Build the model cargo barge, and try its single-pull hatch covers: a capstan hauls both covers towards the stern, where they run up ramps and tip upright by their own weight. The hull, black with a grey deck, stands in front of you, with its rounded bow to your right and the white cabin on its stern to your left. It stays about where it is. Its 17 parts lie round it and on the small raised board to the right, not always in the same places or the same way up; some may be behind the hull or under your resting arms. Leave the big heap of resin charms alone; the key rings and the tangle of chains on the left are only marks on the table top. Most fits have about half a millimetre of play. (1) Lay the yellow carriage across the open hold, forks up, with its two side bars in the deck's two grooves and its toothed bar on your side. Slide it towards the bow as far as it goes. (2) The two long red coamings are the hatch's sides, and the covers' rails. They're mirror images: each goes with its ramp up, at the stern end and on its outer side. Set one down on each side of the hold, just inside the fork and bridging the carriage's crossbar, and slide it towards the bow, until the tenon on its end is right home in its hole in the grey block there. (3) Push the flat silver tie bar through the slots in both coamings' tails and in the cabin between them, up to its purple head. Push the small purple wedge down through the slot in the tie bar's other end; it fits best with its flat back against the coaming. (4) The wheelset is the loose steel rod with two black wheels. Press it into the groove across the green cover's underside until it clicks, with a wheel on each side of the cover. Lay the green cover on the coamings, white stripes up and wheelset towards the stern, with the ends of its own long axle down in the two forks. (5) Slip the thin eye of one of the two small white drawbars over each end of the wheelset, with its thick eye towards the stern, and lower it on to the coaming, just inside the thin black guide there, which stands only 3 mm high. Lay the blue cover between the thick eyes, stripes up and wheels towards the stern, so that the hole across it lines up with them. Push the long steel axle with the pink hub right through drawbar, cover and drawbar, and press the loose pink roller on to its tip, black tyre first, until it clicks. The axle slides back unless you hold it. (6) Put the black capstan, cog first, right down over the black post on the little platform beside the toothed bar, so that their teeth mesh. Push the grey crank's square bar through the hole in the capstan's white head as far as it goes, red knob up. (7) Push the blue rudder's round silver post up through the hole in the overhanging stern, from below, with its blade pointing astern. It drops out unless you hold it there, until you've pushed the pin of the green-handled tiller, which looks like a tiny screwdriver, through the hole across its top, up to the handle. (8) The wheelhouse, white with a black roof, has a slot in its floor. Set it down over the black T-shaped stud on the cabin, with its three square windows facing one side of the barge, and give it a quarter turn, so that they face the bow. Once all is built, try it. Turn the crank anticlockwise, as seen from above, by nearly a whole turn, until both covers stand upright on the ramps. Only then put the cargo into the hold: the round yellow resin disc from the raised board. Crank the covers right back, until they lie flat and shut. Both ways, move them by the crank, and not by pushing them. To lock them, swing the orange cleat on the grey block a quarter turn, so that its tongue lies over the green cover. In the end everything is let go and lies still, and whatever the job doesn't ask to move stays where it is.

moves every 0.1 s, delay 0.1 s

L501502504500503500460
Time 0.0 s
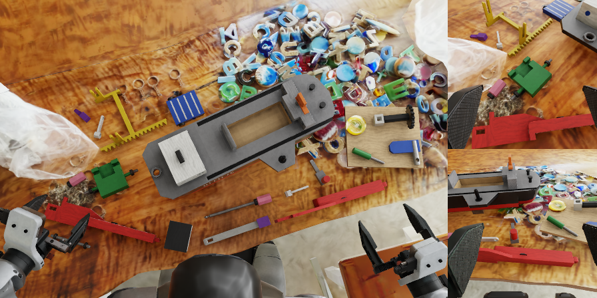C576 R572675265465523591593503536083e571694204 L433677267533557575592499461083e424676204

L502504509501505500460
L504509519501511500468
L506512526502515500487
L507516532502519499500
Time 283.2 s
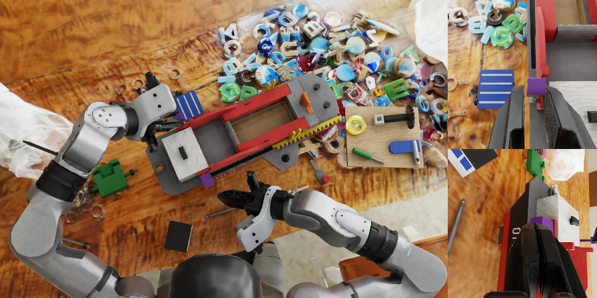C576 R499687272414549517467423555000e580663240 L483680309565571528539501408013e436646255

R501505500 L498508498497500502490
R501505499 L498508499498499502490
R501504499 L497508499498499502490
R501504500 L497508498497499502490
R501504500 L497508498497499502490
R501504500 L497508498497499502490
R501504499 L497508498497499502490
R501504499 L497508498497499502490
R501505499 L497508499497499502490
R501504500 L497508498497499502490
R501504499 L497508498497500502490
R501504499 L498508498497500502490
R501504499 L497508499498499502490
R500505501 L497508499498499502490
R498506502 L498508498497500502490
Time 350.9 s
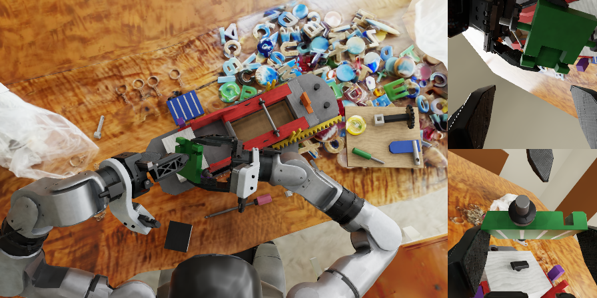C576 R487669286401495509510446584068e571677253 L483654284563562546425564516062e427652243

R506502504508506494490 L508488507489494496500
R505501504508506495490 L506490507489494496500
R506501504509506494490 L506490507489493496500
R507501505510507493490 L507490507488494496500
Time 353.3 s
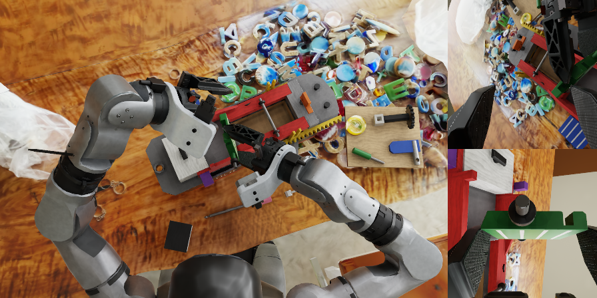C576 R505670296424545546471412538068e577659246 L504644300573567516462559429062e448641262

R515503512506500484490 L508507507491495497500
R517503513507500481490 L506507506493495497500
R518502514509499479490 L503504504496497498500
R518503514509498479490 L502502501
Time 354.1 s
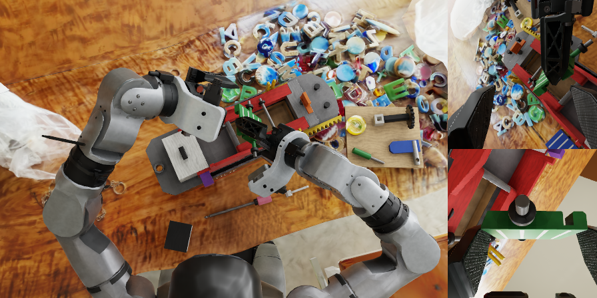C576 R514671302443566549431429515068e574656250 L506648303575565513468552421062e450641263

R518499513510494480490 L500498500
R517501512510493480490 L500497500
R516503512509492481490 L500498500
R516502512509492481490 L501498499
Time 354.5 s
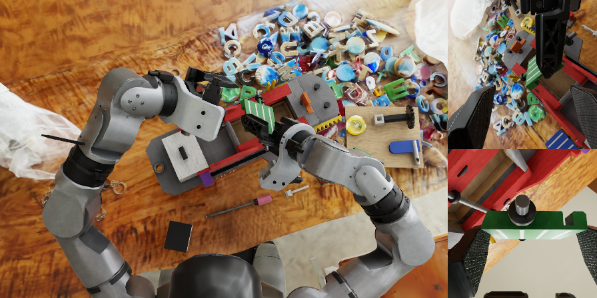C576 R519670305453571553416446499068e572655252 L506648303575565513468552421062e450641263

R516502512509492481490 L500498499
R516502512510491481490 L500498499
R516503512510491482490 L500498499
R515502511510490482490 L501498499
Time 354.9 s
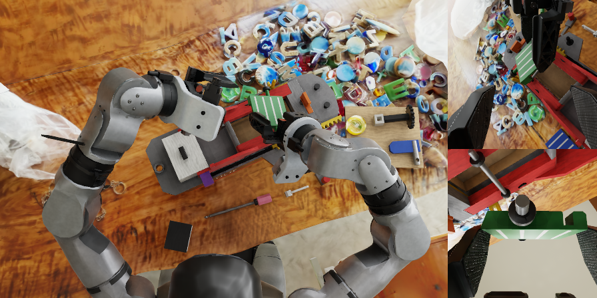C576 R524670309463573557408466483068e570653254 L506648303575565513469552421062e450641263

R511502508506494488490 L501498499
R510501508506494489490
R510500508507494490490
R508498508507494490490 Le500495496
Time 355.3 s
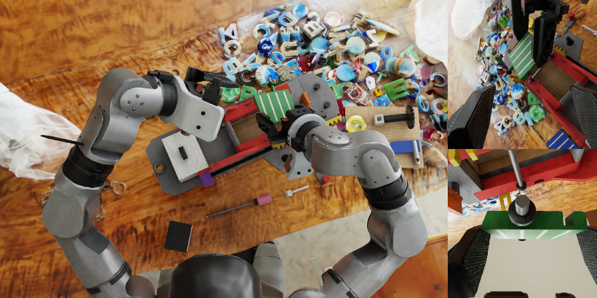C576 R527670311467574559406482471068e569652256 L506647303575565513469552421062e450640262

R509499508507495491490 Le500494496
R508500508507494492490
R509500508507495491490 L499502501
R508501507505497493490
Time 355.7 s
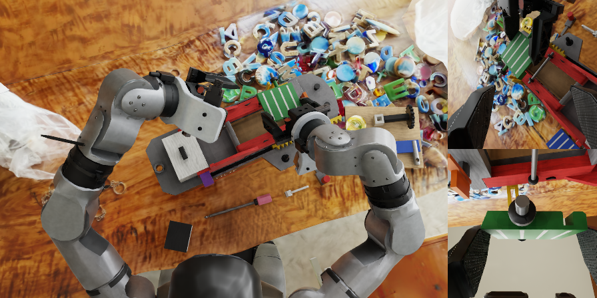C576 R529670313470572562408494462068e568652256 L507647302574566513468552421062e450639262

R506503505503499496490
R504505504502499498490
R503506504
R502505504502499498490
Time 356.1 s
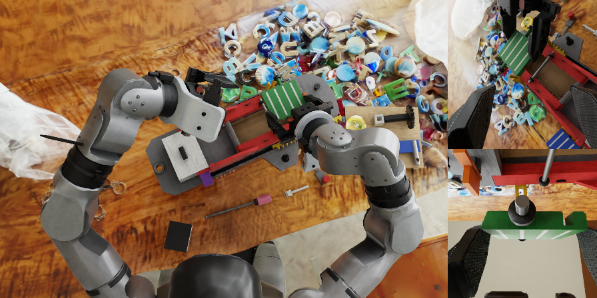C576 R531671313471572563409498460068e568654257 L506647303574565514468553421062e450639261

R502505503
R502505503502500498490
R502503503
R502503503e503496496
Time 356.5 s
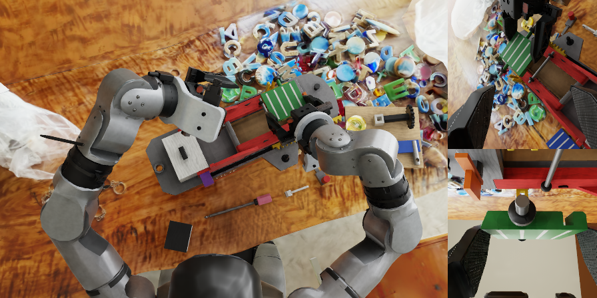C576 R531673314471571564409501458068e569655256 L506647303574565514468553421062e450639261

R502504503e503496496
R501507503
R500507503
R502506503
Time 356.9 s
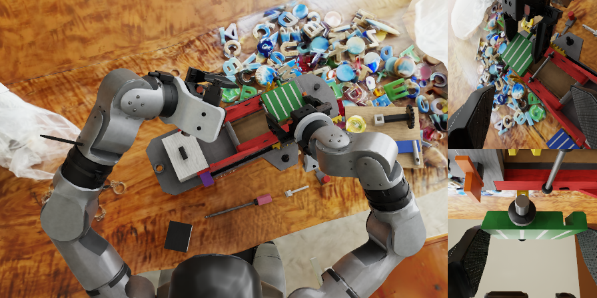C576 R531674314471571564409501458068e569654256 L506647303574565514468553421062e450639261

R502505503
R502504503
R502503502 Le500495497
R502502502 Le500495497
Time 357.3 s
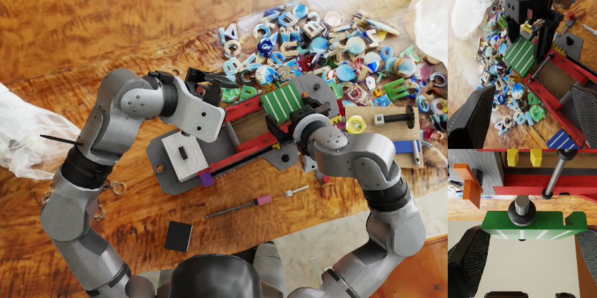C576 R531676314471571564409501458068e570655255 L507647302574565514468553421062e450639261

R502500503
R502500503 L499502502
R502500503 L499500502
R501500503
